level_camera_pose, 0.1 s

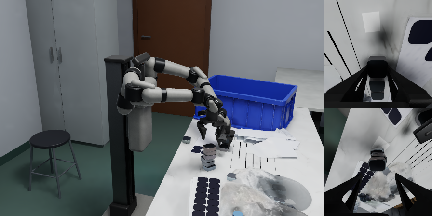R 237 687 1484, 1 100 0, 93 0 38, 82. L 349 850 1702, -1 100 0, -94 -1 33, 46. Base. Camera 871, 0 34 94, 100 0 0
R559672621501600500593500538082 L587712676499600500406499533046 B500500500

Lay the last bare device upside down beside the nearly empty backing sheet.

R559672621500600500593500537083 L587713676499600500406499533007
